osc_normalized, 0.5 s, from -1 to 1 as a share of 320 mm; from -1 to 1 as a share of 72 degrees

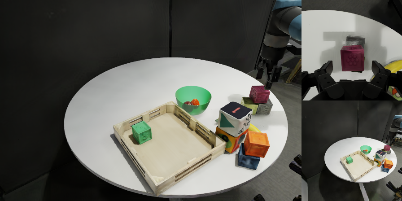R 528 -232 139, 0 1 -100, -79 62 0, 78. Camera 208 521 555, 69 -45 -57, -57 -82 -5

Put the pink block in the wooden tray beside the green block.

[0.000, 0.005, -0.069, -0.001, -0.002, 0.025, -0.83]
